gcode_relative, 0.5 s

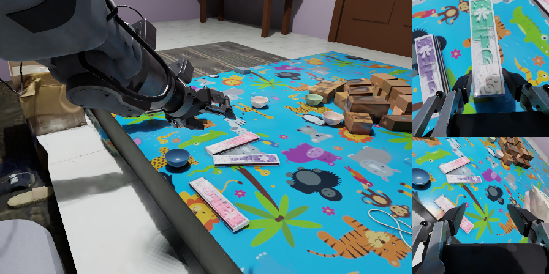R 448 -257 268, 76 21 -61, 56 -70 45, 72. L 568 295 93, 50 -22 -84, -41 -91 0, 48. Camera 149 -686 530, 47 73 -49, 84 -54 0

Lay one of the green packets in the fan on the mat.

T1 G91 G1 X0.0 Y0.0 Z0.0 A0.0 B0.0 C0.0 S72.7
T2 G91 G1 X-3.8 Y-127.4 Z6.4 A0.1 B0.5 C-10.6 S4.7
